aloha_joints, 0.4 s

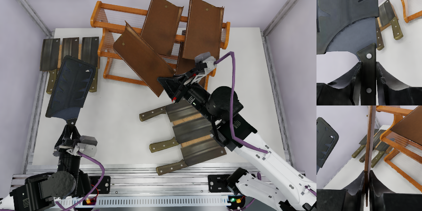R joints 39 72 61 12 -5 27, 317 -8 348, 71 70 2, 63 -62 -47, 6. L joints -71 18 37 -36 -70 25, 184 284 261, 99 1 -10, -6 -76 -64, 22. Camera 56 15 885, 31 -2 -95, -1 -100 1
[-1.232, 0.313, 0.647, -0.629, -1.230, 0.432, 0.23, 0.682, 1.261, 1.069, 0.208, -0.093, 0.477, 0.06]

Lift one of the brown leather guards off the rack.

[-1.252, 0.394, 0.541, -0.724, -1.248, 0.217, 0.00, 0.568, 1.241, 1.167, 0.094, -0.297, 0.377, 0.00]
